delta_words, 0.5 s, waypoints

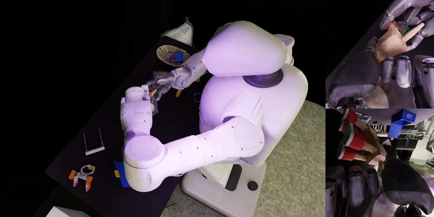R -72 850 580, -69 41 -60, 65 70 -28, 80, tips -61 -49 201, -59 -145 201, -25 -77 96, -5 -81 91, 14 -87 80. L -92 855 548, -11 47 88, 67 69 -29, 55, tips -49 63 200, -48 130 199, -22 72 103, -2 75 100, 16 82 87. Camera 1045, 0 86 51, 100 0 0

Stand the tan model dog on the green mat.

R right 14 up 6 away 13 tipright 1 open 3t500500500m500500500 L left 1 up 1 tipaway 1 tipleft 1 close 16t500499500i500500500
